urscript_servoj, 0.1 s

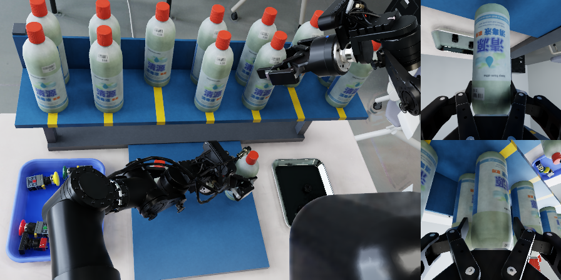R joints 122 -24 -33 43 -71 40 43, 548 -82 454, 48 55 -68, -75 66 0, 72. L joints -81 3 21 -67 84 9 -4, 449 -89 172, 40 -78 -48, 89 46 0, 58. Camera -7 193 994, 54 -20 -82, -10 -98 17
servoj([2.1338, -0.4206, -0.5785, 0.7568, -1.2356, 0.7028, 0.7482]) # right
rq_move(44) # right
servoj([-1.4068, 0.0563, 0.3597, -1.1751, 1.4653, 0.1595, -0.0704]) # left
rq_move(87) # left

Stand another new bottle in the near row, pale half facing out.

rq_move(42) # right
servoj([-1.4783, 0.1643, 0.3379, -1.3687, 1.4303, 0.1311, 0.0447]) # left
rq_move(127) # left
